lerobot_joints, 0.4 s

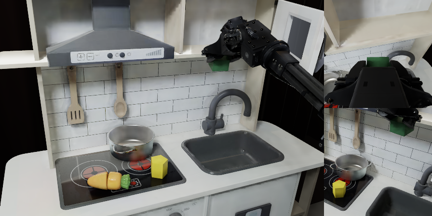R joints -4 -18 -1 -18 49 18, 335 -62 266, 84 -29 -46, -32 -95 1, 36. Camera -201 334 410, 83 -40 -38, -42 -91 3
{"j1.pos": -4.4, "j2.pos": -18.3, "j3.pos": -0.8, "j4.pos": -17.5, "j5.pos": 48.9, "j6.pos": 17.7, "grip.pos": 70}

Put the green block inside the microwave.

{"j1.pos": -17.0, "j2.pos": -4.6, "j3.pos": -22.1, "j4.pos": -3.9, "j5.pos": 51.6, "j6.pos": 3.0, "grip.pos": 0}
